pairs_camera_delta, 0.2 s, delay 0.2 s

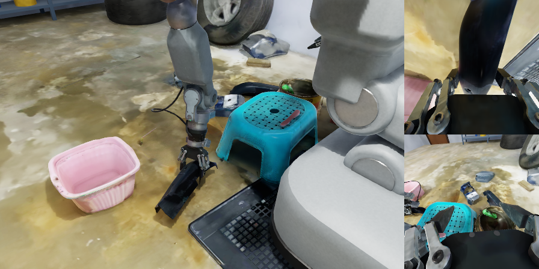R 422 -348 1139, -71 21 67, 52 -48 70, 101. L -36 153 1020, -11 94 34, 88 25 -41, 66. Camera 778, 0 -81 -59

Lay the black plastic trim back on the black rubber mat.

L: position x=+1 y=+17 z=+6 rotation rx=-1.1 ry=-0.7 rz=+0.0 grip=-41
